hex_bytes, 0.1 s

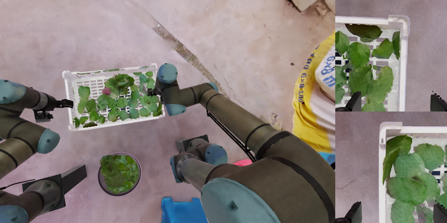R 88 789 209, 0 100 -1, -99 0 -17, 86. L -422 798 118, 1 100 0, -98 1 -18, 86. Camera 1195, 17 98 13, 99 -17 0

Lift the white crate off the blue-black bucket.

7D77E683D8008008003D67CF80B83C8027ED8013D6
